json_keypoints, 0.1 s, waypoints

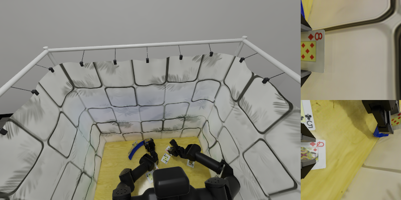R 455 -126 39, 49 41 -77, 65 -76 0, 30. L 574 86 49, 93 23 -30, 24 -97 0, 62. Camera -64 75 1297, 70 -4 -72, -9 -100 -3
{"right": {"points": [396.6, -175.8, 130.5, 439.2, -107.0, 38.4, 471.8, -145.3, 38.6]}, "left": {"points": [462.9, 58.6, 85.0, 583.8, 45.8, 48.8, 564.3, 125.7, 48.8]}}

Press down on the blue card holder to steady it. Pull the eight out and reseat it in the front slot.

{"right": {"points": [395.1, -176.4, 130.4, 438.4, -107.9, 38.4, 470.6, -146.1, 38.6]}, "left": {"points": [463.3, 58.3, 85.6, 583.8, 48.8, 50.5, 565.6, 122.4, 50.2]}}
